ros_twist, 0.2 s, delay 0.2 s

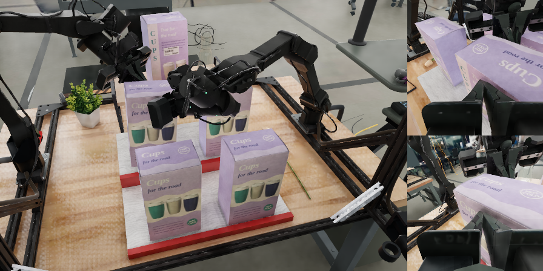R -107 91 264, 66 69 -30, 67 -72 -17, 0. L -4 103 262, -60 -62 -51, -72 70 0, 0. Camera -753 153 671, 76 -22 -62, -27 -96 1

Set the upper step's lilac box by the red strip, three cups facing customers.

right_twist: {linear: {x: 0.002, y: -0.003, z: 0.000}, angular: {x: 0.01, y: 0.01, z: -0.01}}
right_gripper: {position: 0.000}
left_twist: {linear: {x: 0.000, y: 0.000, z: 0.000}, angular: {x: 0.00, y: 0.00, z: 0.00}}
left_gripper: {position: 0.000}
